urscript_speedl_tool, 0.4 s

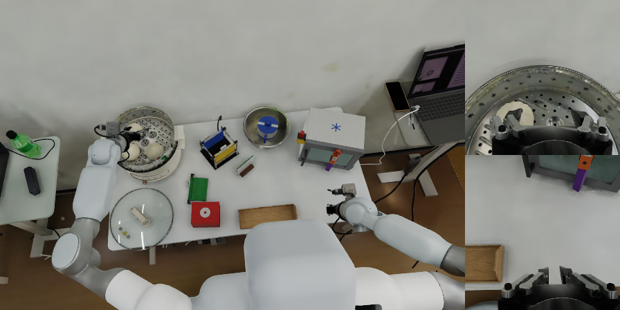R 371 1267 368, -3 94 34, 100 0 9, 17. L -425 1166 691, 11 68 73, 99 -2 -13, 76. Camera 1409, -2 90 43, 100 2 0

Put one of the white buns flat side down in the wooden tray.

speedl(in_tool([0.000, -0.001, 0.000, 0.00, 0.00, 0.00]), a=5) # right
rq_move(208) # right
speedl(in_tool([-0.031, -0.100, -0.012, 0.11, -0.06, -0.07]), a=5) # left
rq_move(1) # left
